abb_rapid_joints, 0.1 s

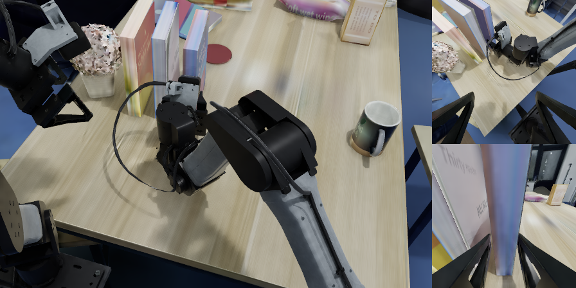R joints 54 140 72 64 46 1, 429 130 81, 99 13 -4, 13 -99 2, 45. L joints 34 58 67 -86 38 69, 190 253 245, 49 -42 -76, -64 -77 0, 98. Camera -230 -61 696, 66 12 -75, 26 -96 8
T_ROB_R: MoveAbsJ [53.9,139.7,72.4,63.9,46.4,1.3], vmax, fine, tool0;
T_ROB_R: g_MoveTo 45.4;
T_ROB_L: MoveAbsJ [33.5,58.1,67.4,-86.2,38.1,68.9], vmax, fine, tool0;
T_ROB_L: g_MoveTo 97.8;

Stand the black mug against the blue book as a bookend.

T_ROB_R: MoveAbsJ [56.7,137.7,67.1,66.8,43.1,1.0], vmax, fine, tool0;
T_ROB_R: g_MoveTo 46.0;
T_ROB_L: g_MoveTo 97.9;
